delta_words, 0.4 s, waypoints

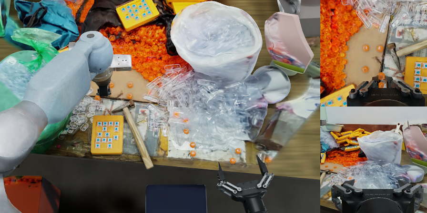R 210 1062 294, -17 28 95, 98 -2 18, 104. L -165 1152 531, -1 100 9, 6 9 -99, 16. Camera 1205, 0 92 39, 100 0 0

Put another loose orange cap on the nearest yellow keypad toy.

L left 16 up 2 near 75 cw 3 close 5
